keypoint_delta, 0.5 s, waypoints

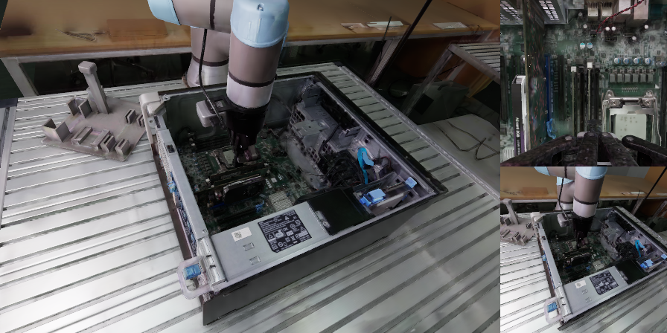R 33 424 378, 0 100 0, -42 0 91, 0. Camera 499, 10 75 65, 99 -14 0

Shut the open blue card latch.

R437379447536496515536496515
